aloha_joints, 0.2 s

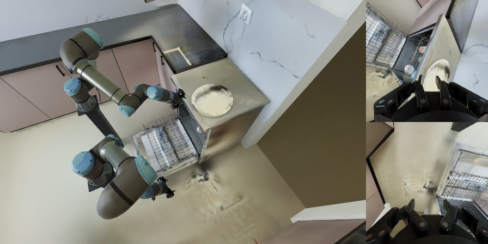R joints 24 -36 144 -207 -63 -73, 378 -522 457, 47 8 -88, -16 99 0, 85. L joints 35 -59 85 -133 -51 16, 662 -120 816, 65 19 -74, 65 36 67, 43. Camera 357 -774 1681, 23 49 -84, 91 -42 0
[0.607, -1.023, 1.485, -2.326, -0.886, 0.273, 0.49, 0.420, -0.622, 2.513, -3.609, -1.093, -1.271, 0.97]

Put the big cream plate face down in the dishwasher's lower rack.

[0.592, -0.872, 1.317, -2.312, -0.854, 0.389, 0.42, 0.394, -0.633, 2.511, -3.586, -1.091, -1.300, 1.00]
